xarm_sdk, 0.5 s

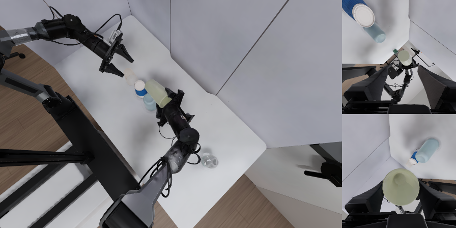R 367 -80 255, 27 85 -46, -76 -10 -64, 70. L 335 115 284, 27 -85 -46, 74 -12 66, 73. Camera 232 -269 832, 19 20 -96, 74 -67 0
right.set_servo_cartesian([367.2, -80.3, 254.6, -125.5, 38.3, -41.2])
right.set_gripper_position(597)
left.set_servo_cartesian([334.8, 115.0, 283.9, 124.6, 36.6, 39.9])
left.set_gripper_position(622)

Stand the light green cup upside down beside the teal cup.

right.set_servo_cartesian([354.6, -48.6, 266.6, -117.0, 43.3, -36.4])
right.set_gripper_position(577)
left.set_servo_cartesian([332.5, 107.0, 295.0, 116.8, 42.6, 35.0])
left.set_gripper_position(634)
